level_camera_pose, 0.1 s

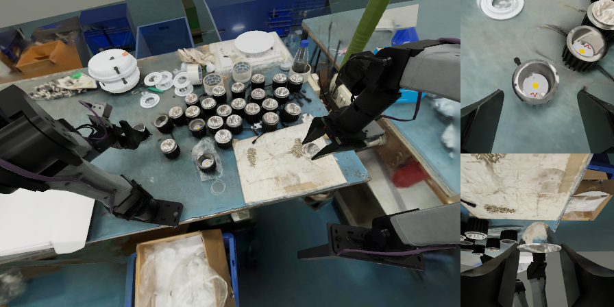R 184 434 261, -32 94 -9, 25 -1 -97, 47. L -403 506 411, 28 34 90, 96 -3 -29, 87. Camera 571, -7 86 51, 100 8 0
R546608315468594491525499403047 L399626353528534590596497471087

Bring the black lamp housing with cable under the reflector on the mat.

R546608315468594491525499403041 L400632358526534590596499473087
